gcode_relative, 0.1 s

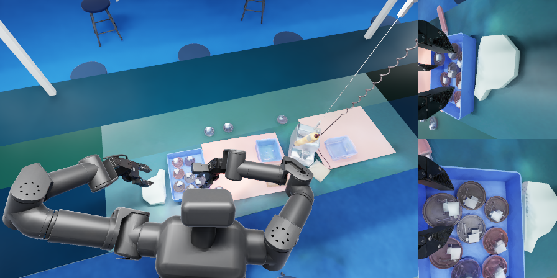R 345 48 60, -9 42 -90, 97 23 1, 63. L 306 286 164, 17 -47 -87, 94 35 0, 61. Camera -90 -11 1272, 50 2 -87, 8 -100 2

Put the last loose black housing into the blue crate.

T1 G91 G1 X0.5 Y-0.5 Z-6.6 A0.0 B0.0 C0.0 S53.0
T2 G91 G1 X0.0 Y0.0 Z0.0 A0.0 B0.0 C0.0 S60.1
